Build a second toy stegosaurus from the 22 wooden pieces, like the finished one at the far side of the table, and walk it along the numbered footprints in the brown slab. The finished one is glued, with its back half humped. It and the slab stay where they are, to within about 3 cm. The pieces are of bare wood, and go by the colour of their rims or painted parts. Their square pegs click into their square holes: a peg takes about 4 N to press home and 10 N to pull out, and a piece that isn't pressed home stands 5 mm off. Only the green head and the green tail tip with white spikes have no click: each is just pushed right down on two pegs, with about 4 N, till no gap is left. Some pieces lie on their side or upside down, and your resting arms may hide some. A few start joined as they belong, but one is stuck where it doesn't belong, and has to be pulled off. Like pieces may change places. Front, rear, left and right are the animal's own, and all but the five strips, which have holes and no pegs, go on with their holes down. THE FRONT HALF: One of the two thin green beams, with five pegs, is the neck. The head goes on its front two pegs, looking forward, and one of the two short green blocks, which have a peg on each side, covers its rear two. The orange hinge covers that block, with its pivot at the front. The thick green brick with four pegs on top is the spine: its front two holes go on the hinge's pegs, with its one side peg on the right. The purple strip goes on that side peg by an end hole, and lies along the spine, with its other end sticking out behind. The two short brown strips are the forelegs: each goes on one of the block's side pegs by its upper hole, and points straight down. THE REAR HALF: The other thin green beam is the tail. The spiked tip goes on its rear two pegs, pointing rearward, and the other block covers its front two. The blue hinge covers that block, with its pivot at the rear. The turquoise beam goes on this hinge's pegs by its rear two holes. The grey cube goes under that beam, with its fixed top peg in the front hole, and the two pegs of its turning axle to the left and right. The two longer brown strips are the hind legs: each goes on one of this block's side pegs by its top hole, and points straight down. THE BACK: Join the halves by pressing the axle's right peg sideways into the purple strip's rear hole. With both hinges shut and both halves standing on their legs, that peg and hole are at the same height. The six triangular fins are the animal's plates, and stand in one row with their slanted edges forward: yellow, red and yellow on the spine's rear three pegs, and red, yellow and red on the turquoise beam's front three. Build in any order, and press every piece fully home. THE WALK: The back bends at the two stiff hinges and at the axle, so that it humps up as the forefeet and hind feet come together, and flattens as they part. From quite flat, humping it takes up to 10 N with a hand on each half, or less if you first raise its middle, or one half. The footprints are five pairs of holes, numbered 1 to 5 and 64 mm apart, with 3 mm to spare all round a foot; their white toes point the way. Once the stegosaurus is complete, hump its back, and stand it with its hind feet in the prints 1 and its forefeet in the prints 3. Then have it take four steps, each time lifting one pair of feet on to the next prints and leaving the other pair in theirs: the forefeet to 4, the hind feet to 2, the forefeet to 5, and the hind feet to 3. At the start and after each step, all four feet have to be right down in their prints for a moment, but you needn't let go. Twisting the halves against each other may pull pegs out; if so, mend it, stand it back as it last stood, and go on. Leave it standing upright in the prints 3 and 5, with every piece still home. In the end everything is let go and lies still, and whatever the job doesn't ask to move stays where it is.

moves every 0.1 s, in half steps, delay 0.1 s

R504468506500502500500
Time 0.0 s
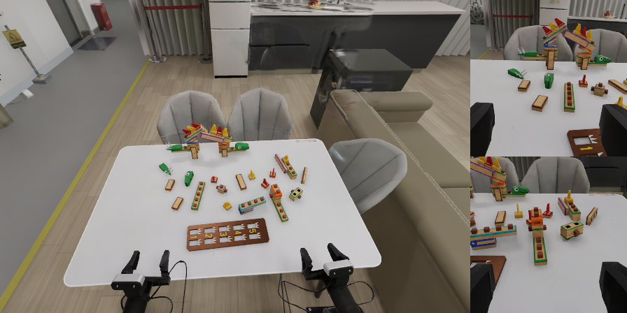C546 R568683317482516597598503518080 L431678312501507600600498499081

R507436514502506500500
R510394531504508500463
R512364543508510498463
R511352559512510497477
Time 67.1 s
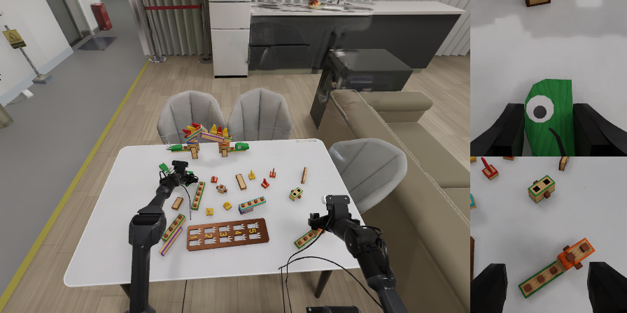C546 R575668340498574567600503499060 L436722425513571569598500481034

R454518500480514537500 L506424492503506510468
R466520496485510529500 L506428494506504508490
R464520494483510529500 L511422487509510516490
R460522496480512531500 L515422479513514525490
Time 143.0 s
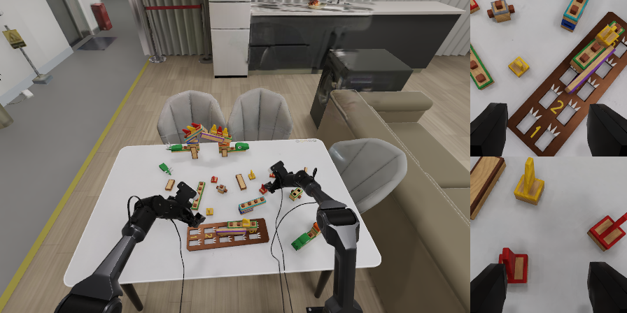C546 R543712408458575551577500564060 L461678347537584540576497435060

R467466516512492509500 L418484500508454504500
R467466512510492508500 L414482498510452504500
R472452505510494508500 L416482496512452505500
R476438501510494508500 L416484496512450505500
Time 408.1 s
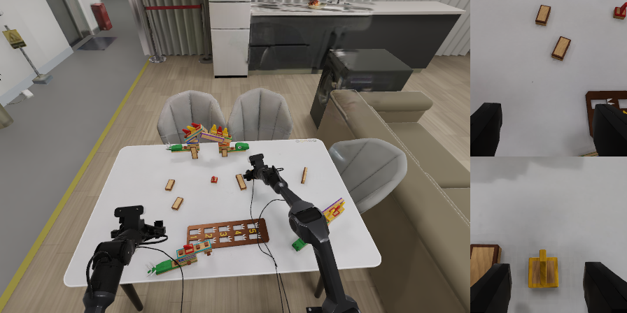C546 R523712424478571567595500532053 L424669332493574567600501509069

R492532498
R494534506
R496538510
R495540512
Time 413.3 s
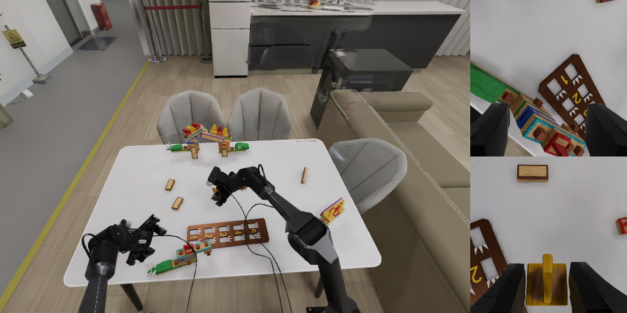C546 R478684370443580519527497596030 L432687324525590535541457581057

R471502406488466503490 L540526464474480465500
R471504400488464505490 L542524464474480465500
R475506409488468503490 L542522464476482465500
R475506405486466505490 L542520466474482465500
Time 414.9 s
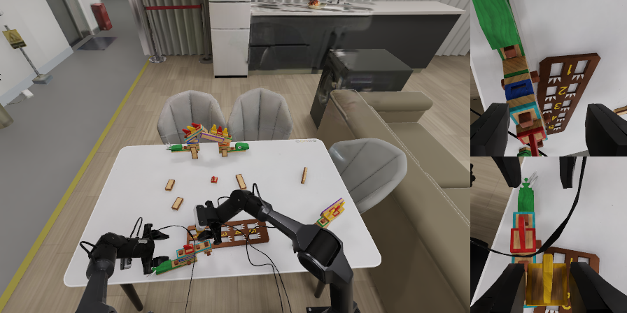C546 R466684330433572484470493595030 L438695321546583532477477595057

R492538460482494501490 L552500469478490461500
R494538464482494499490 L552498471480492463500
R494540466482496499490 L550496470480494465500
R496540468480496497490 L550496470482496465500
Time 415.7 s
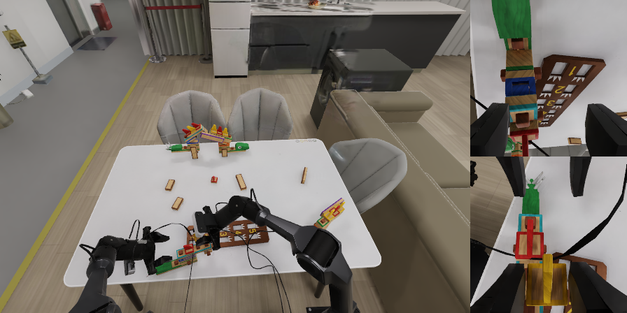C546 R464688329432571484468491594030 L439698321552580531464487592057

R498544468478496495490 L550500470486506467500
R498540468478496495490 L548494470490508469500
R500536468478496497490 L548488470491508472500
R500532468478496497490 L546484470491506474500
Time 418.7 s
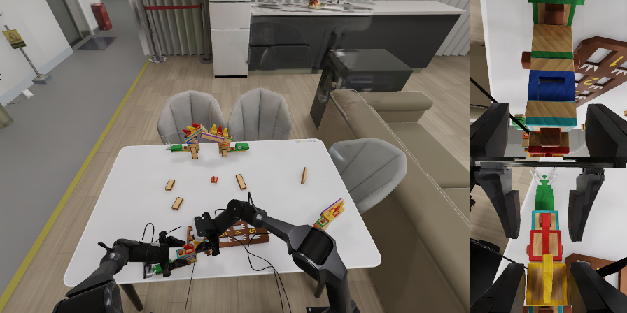C546 R464694325433571477467500595031 L453704320567570523467501594057

L500508500
L500508500
L500508500
L500508500
L500506498
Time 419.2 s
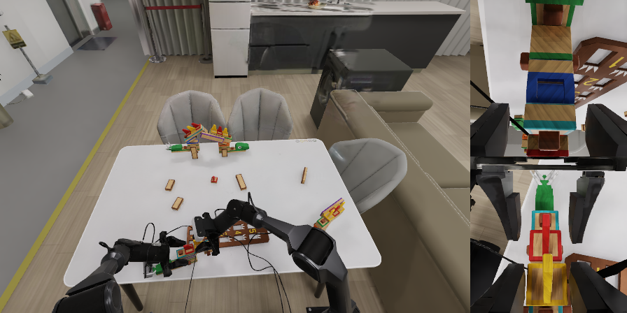C546 R464694325433571477467500595031 L453705320567571523467501594057

L500504498
hold
hold
L500500500500500500460
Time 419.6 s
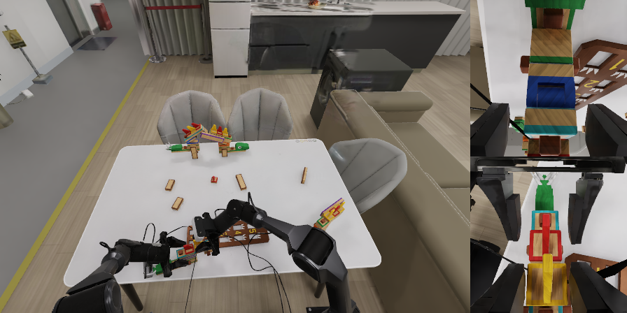C546 R464694325433571477467500595031 L453705320567571523467501595057

L500500500500500500460
L500500500500500500460
L500500500500500500471
L500500500500500500470
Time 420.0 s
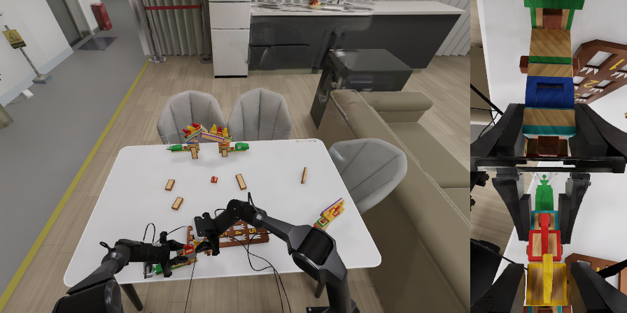C546 R464694325433571477467500595031 L453705320567571523467501594031

L500500500500500500470
R498504498498500502490
R498508496498498504490
R494506496
R490504497
R490502499
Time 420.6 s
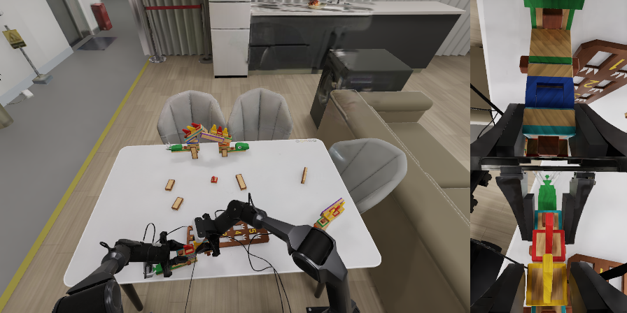C546 R464694324433570476467500594031 L453705320567571523467501594031

R492504500
R492504502
R494502504
R494504506
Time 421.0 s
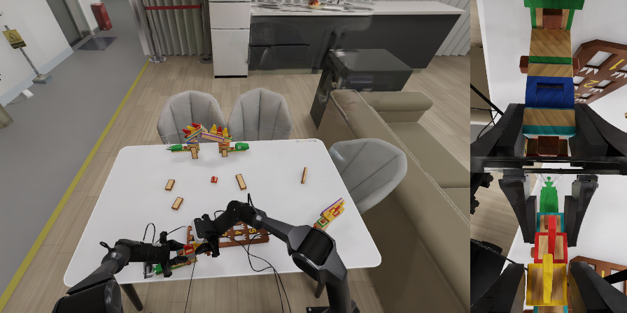C546 R463694323433570475466500594031 L453705320567571523467501594031

R494504506
R494502506
R496500504
R498498504
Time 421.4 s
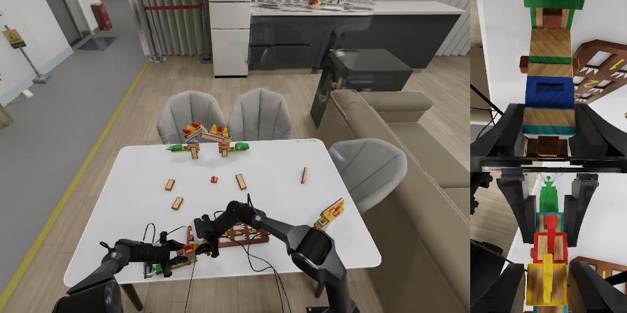C546 R463695323433570475467501594031 L453705320567571523467501594031

R498496504
hold
hold
hold
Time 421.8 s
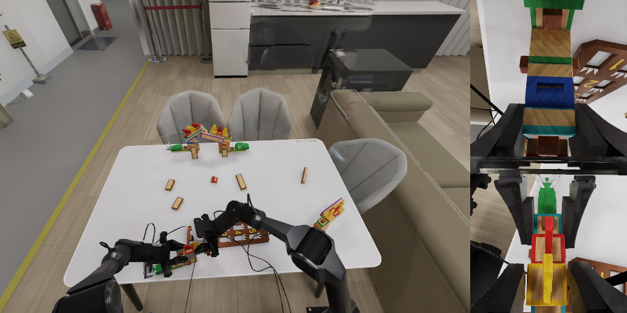C546 R463695324432569476467500594031 L453705320567571523467501594031

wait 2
R500500502
R500502502
R502504500
R502506500
R500506500
R500508500
R502508500
R502514500
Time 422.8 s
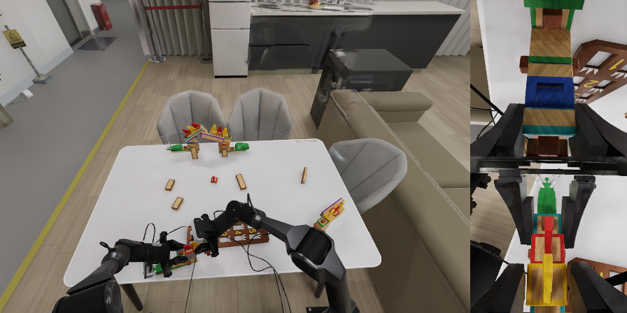C546 R463695324432569476466500594031 L453705320567571523467501594031

R502520498498500496490
R504522498
R504520496
R502514498
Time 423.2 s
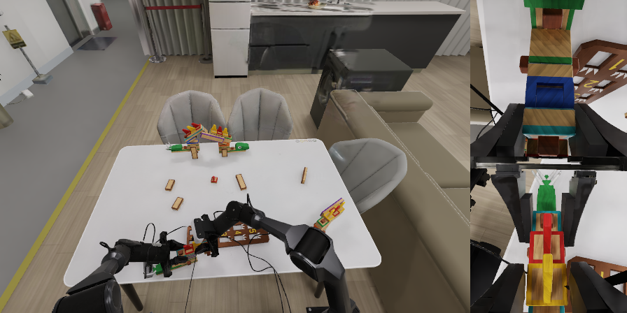C546 R463697324433570475466501594031 L453705320567571523467501594031

R502510498
R504508496
R504508496
R502508498
R504508496
R504508496
R502508496
R502506496
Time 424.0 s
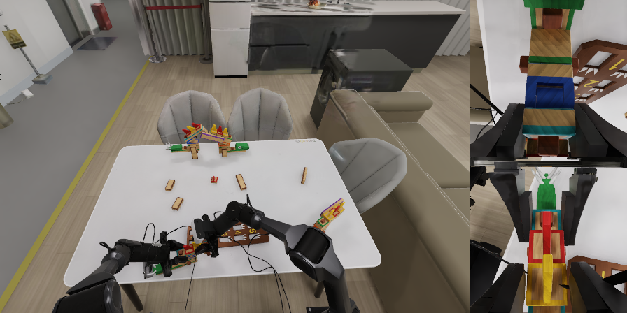C546 R463697324433570476467501594031 L453705320567571523467501594031

R502506498
R502504498
R502504498
R502504498
R502504498
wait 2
R504516498 L498504498
R506530496498498496490 L496506498498500502490
R512546497497498490490 L494510498498498504490
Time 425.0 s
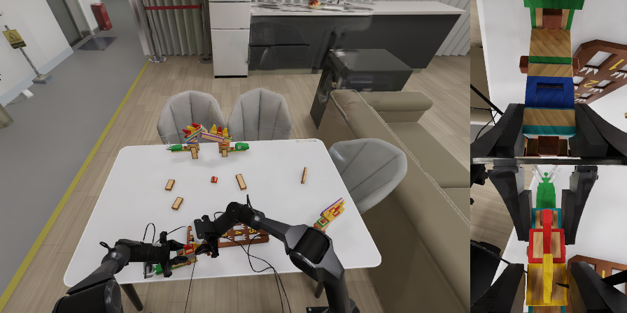C546 R463698324432570476467500594031 L453705320567571523467500595032

R518560495495498486490 L492512500498498506490
R520566495495498486490 L492512498
R520570493495498484490 L492512498
R520568493495498484490 L492512500
R520568493495498484490 L492512500
R520568493495498484490 L492512498
R520568493495498484490 L492512498
R516550493495498488490 L494508500
R512536495496498492490 L494506500498498502490
R508528496496498494490 L496506500
R506520498498500496490 L496504500
R506518498 L496504500
R504514498 L498504500
R502508500498500498490 L498502500500500500490
R502504500
R500498500500500500490 L500500498
R500492500
R500490500 L500500500
R500492500
R500492500
R500492500
R500492500
R500492500
R500492500
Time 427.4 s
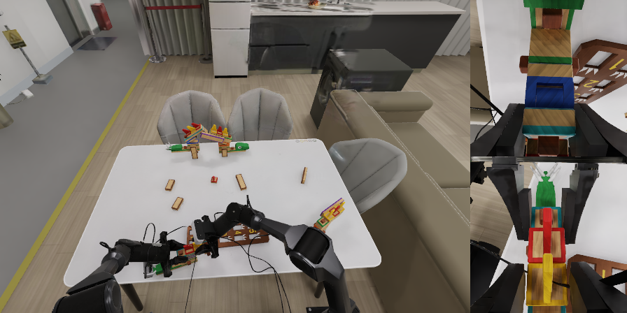C546 R463698324433570476467500594031 L453705320567571523467500594032

R500492500
R500494500
R500494500
R500494500
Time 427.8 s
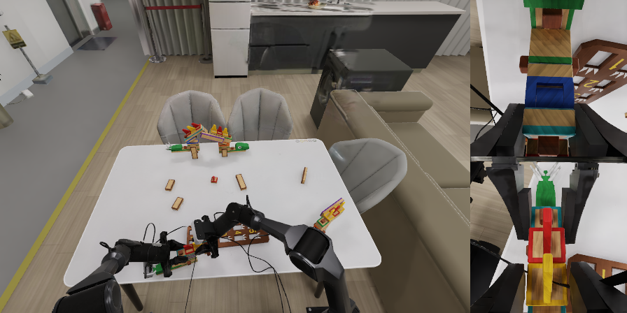C546 R463698324433571476467500594031 L453705320567571523467501595032

R500494500
R500494500
R500494500
R500496500
R498496500
R498496500
R498496500
R498496502
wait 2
R498496502
R498496502
R500498500 L500500500500500500531
R500500500 L500500498500500500531
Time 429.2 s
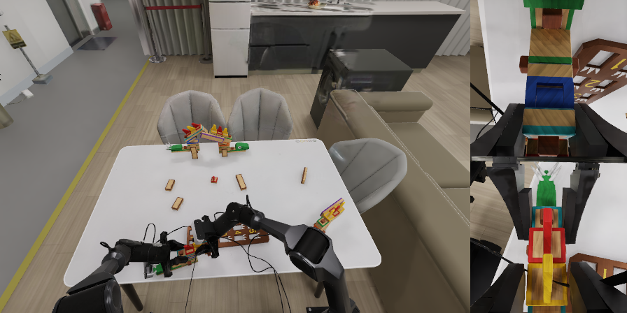C546 R463698324433571476467501594031 L453705320567571522467501595036

R500502500500500500531 L494492498500500500525
R500502502500500500531 L490484496500500498506
R504496504502502500525 L484474493
R510494508502502500506 L480462491
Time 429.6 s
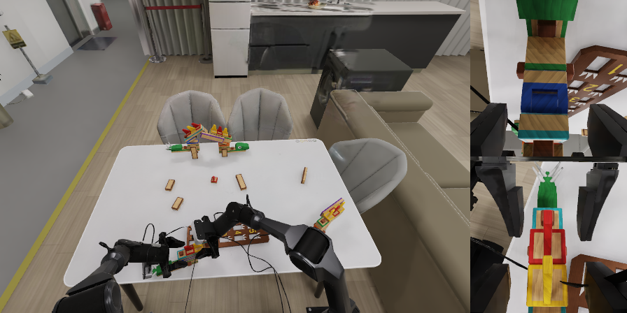C546 R463697323434570474465502594059 L451706319565572523467501594061

R521484513 L479456489
R531476516 L479456489
R547472528502512496500 L476454495504500506500
R560472537500520492500 L474452499507500514500
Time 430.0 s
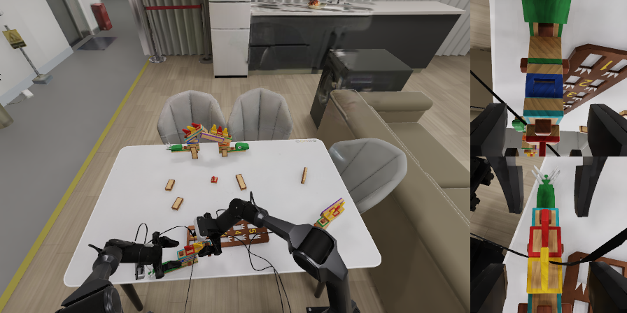C546 R467692326433570475467501594060 L446700318564573523467499594061

R549486530500518492500 L482460501507500512500
R552492535499522490500 L482466509507504514500
R560494539499528488500 L479470517509510518500
R566494543499532488500 L477470523511512523500
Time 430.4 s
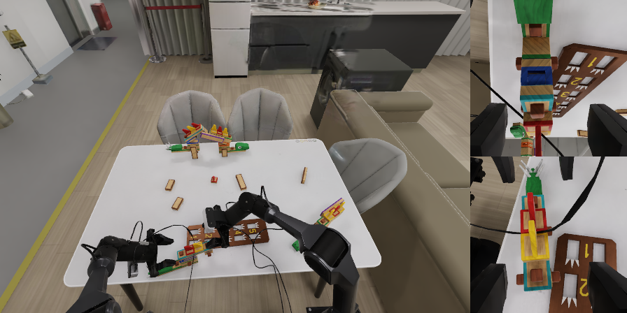C546 R475687331433572483478503597060 L442696319557578526468492594061

R570494548499536488500 L477474529513518523474
R574494548499538488500 L474476535513520525474
R566500543501534490500 L476480535511518523486
R568500541501536490500 L476486541511522523500
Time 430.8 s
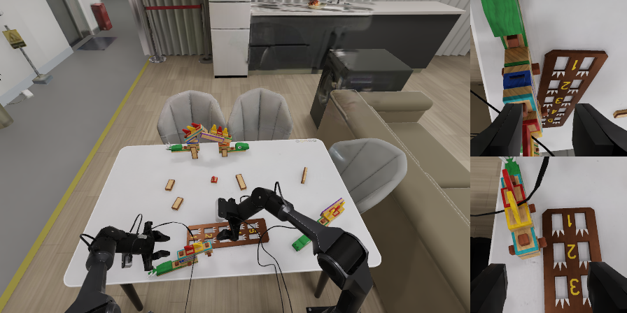C546 R487682337435576493496505600060 L438693323549584524479484597036

R574500540501538490500 L476490547513524525500
R566502539501534490500 L478492545513522523500
R570502542503536490500 L475494553515522525500
R574502542503540490500 L471494563519524527500
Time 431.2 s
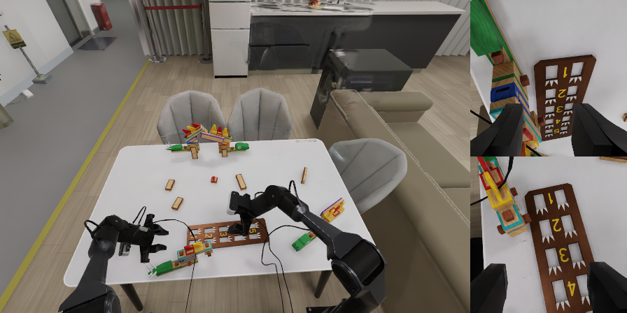C546 R498679341438579503513506599060 L435693328543588521493480598036

R564506537502536492500 L473492559519520525500
R568506539502538492500 L475494563519522527500
R576504540504540492500 L476494569521524529500
R566508537504536494500 L479492563519522525500
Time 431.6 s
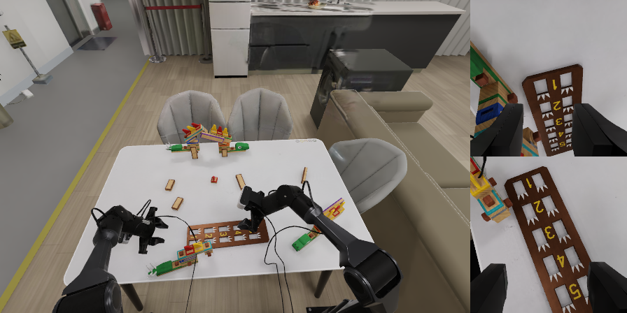C546 R509676343443581513531507595060 L432694335535592519509477597036

R570506538506538494500 L478492569521524527500
R576506538506540494500 L480492577523526529500
R564508537506536494500 L482490569523522525500
R570506536508538492500 L484488575525524527500
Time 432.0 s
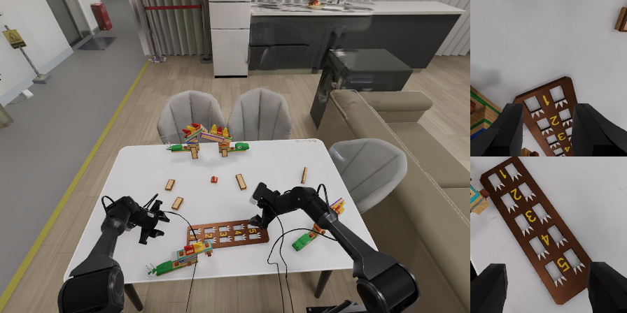C546 R520673345448582523548506587060 L430696343528594519524474594036

R578506534508542492500 L486488581527528529500
R566510533508534494500 L486486573525524525500
R570508534508536494500 L490484580527526525500
R578506532510540495500 L492482588529528527500
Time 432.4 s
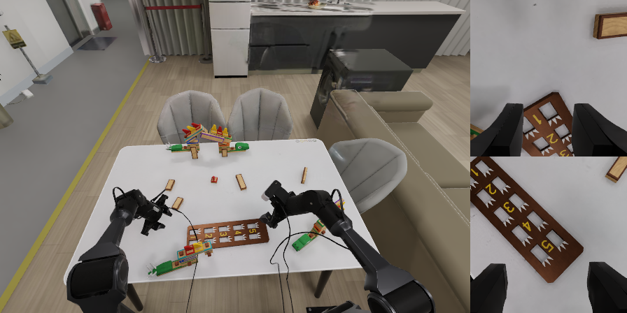C546 R530671345454583532563505577060 L430699351521596519538473589036

R564508533510534495500 L492478576529524525500
R570508532510538495500 L496478582531526528500
R579508530510542495500 L499476590533530528500
R565510529510534495500 L500472582531524524500
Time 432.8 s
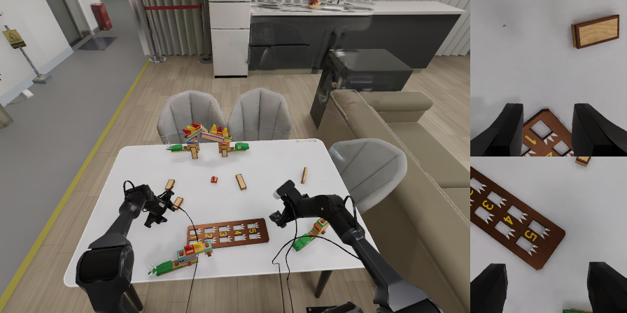C546 R541669344462583541577504563060 L431702359515596522552474581036

R571506528512536495500 L504470586533528526500
R579506526514540495500 L509468595537530528500
R565508527512532495500 L506462582535526524500
R569506526514534495500 L512460589537528524500
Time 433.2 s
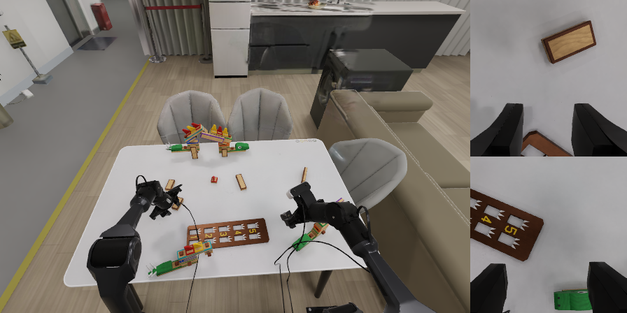C546 R551667343471582549588503547060 L433705368509596525565475571036

R579504522514538495500 L517458597539532526500
R591504517516546495500 L528458612543538530500
R595504515516548495500 L536456616545542530500
R585506516516542493500 L542450614547544530500
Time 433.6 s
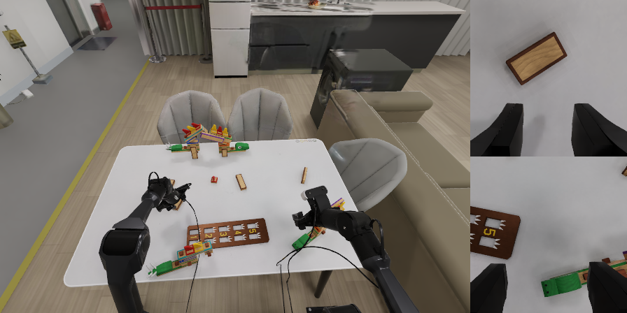C546 R562666339482580557596503526060 L438709378505595531579478558036

R577506518516538493500 L546444614549544528500
R553508527514524493500 L531434592543532522500
R547510528514518491500 L538428590545532520500
R545510528514518491500 L545424594547534520500
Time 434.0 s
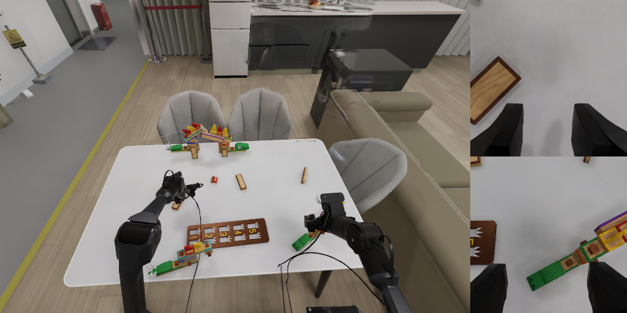C546 R570666336491578562599504510060 L443713387501593537589482541036

R539510530512514491500 L540420586545530516500
R536514532510512491500 L550418589547532518500
R534520534511510489500 L557412593551534519500
R530518536511506489500 L548408585547530514500
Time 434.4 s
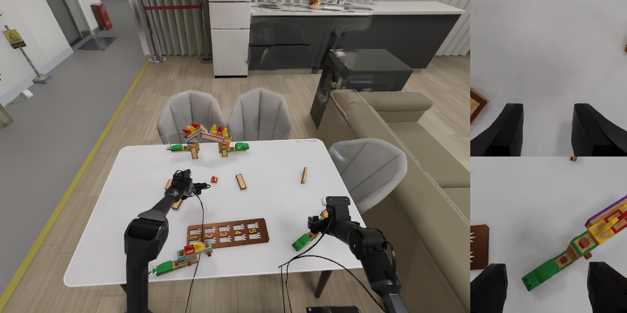C546 R573667335495577564600505502060 L450716395500590544596487527036

R524512537511504489500 L558404585549534515500
R520508539509500488500 L564400587551536515500
R518506539509500488500 L556398581549530513500
R518506539509500486500 L558394575550530511500
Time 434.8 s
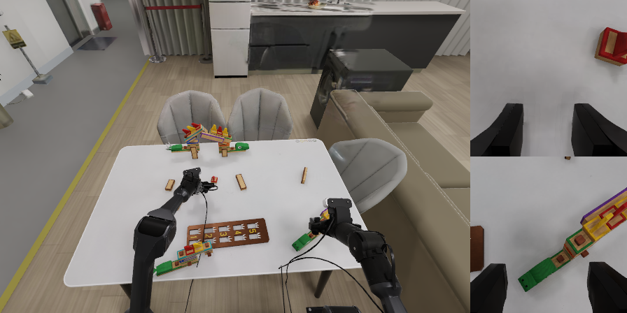C546 R574668334496577564600505500060 L458718401500587550599492512036

R518508539509500486500 L554390573548528508500
R512506537508498490500 L549388571548526508500
R506502530506498494500 L547386566546524506500
R501496520508498496500 L545384562546522504500
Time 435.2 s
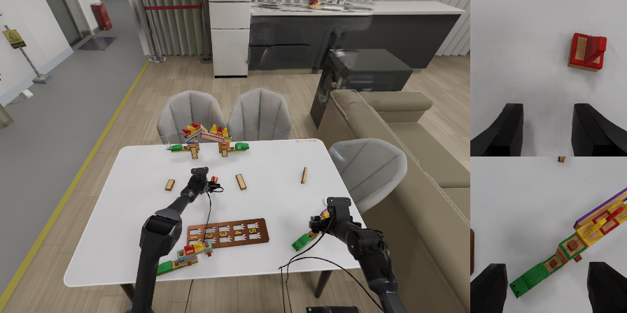C546 R576669338500576565600500500060 L463720405501584554600497503036

R501494512506498498500 L543382560544520502500
R502494506 L539380558544518502500
R500496504 L535382558542518500500
L533382558542518500500
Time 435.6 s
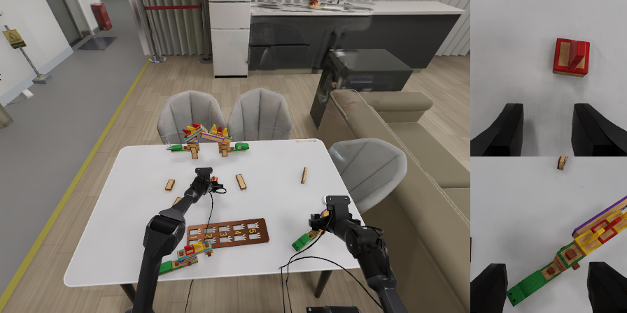C546 R576669339500574567600498501060 L465721407501583556600499499036

L533384558542516500500
L535384556542516498500
L533380554542514496500
L530374550540512496500
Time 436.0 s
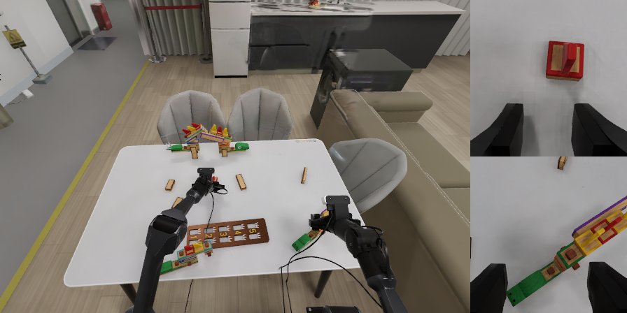C546 R576669339500574567600499501060 L467723408502582557600501496036

L526372549540512496500
L526370547538512496500
L526372547538512496500
L524372547538512496500
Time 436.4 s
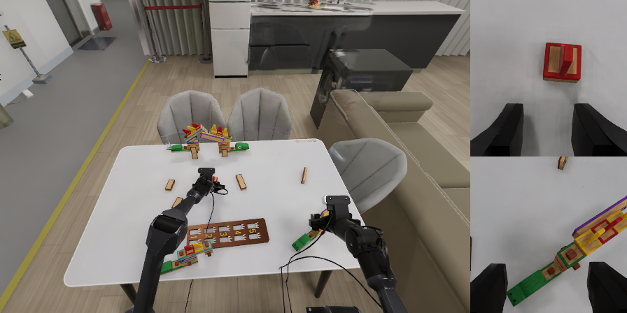C546 R576669339500574567600499501060 L467722409502581559600501495036

L522384539534510496500
L519408529528508495500
L513442519518506497500
L508474508508502498500
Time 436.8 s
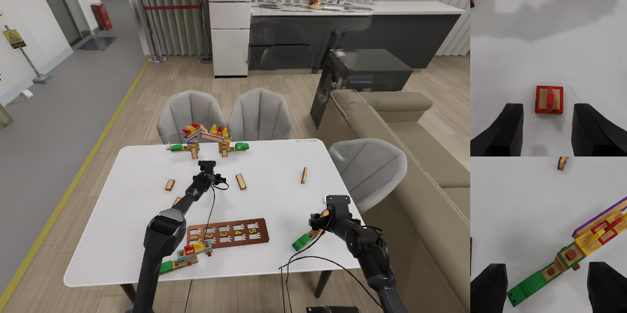C546 R576669339500574567600499501060 L470708415506572569600500491036

L502496502
hold
hold
hold
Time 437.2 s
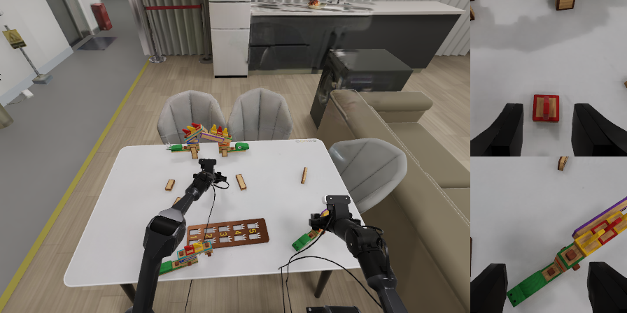C546 R576669339500574567600499501060 L470707415506571570600501490036

L496514506500500498500
L494526510
L495534518
L497538518
L495532518
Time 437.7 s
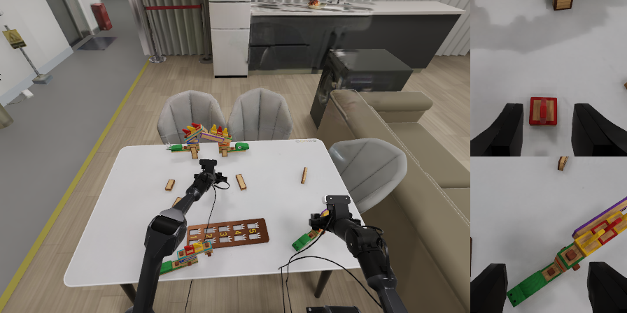C546 R576669339500574567600499501060 L471711417507571570599500489036

L493524516
L493520516
L491520514
L491520514
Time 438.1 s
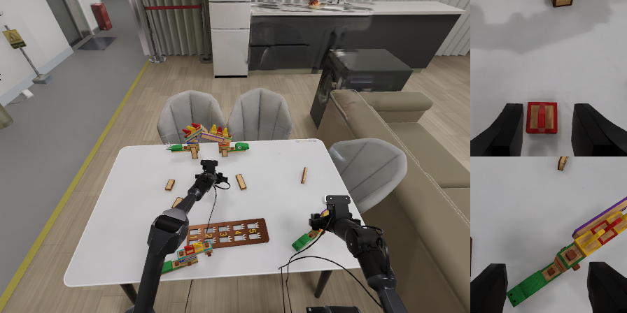C546 R576669339500574567600499501060 L472713419508570571599500489036

L491520512
L490516507
L490512503
L490510501
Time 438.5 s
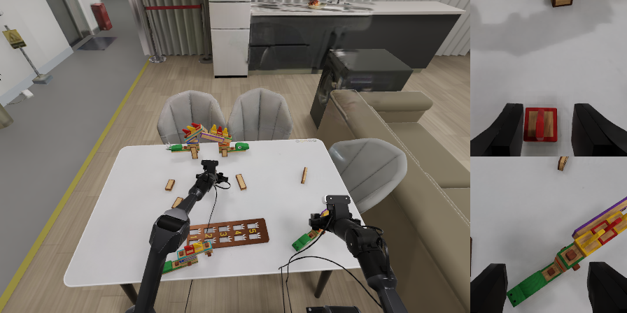C546 R576669339500574567600499501060 L472715421508570571599500489036

L490508499
L488508499
L488508497
L490508497
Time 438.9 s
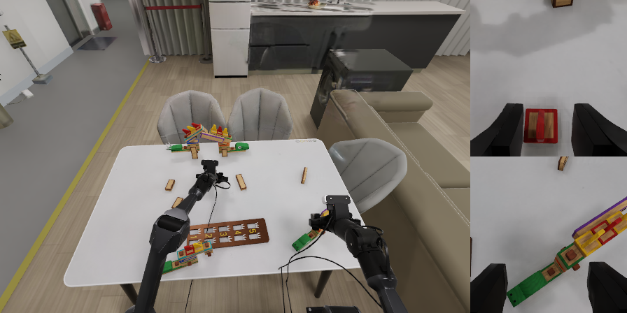C546 R576669339500574567600499501060 L472715421508570571599500489036

L492508498
L496506498
L498504498
hold
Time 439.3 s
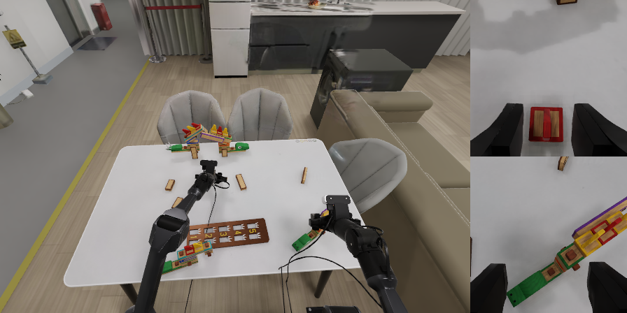C546 R576669339500574567600499501060 L471716421507571570599500490036

hold
hold
L500502500500500498465
L500502500500500498465
R486500503496502510500 L500492500500500498481
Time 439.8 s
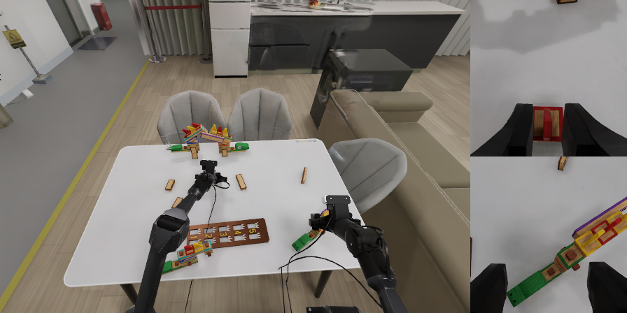C546 R576669339500574567600499501060 L471716421507571570599499490006

R472498507489502519500 L500480500
R456510508483504529505 L513460489504508504500
R444522507476506537505 L525440479508514508500
R438532505474508539500 L540428466515524513496
